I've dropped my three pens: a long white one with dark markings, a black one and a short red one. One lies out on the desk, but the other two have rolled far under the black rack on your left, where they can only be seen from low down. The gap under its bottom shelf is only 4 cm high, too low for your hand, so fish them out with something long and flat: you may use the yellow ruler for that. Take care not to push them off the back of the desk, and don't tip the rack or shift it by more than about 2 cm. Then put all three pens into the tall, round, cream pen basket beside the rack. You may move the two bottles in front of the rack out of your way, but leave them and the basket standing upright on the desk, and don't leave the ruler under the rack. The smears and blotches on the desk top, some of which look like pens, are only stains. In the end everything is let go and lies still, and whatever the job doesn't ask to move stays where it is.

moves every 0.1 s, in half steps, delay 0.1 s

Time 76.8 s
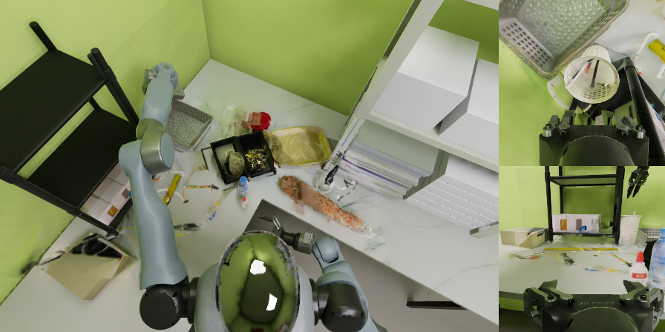C564 R505786321407521529529500596103e602750215 L393744416452588497532514406045e435654332

done
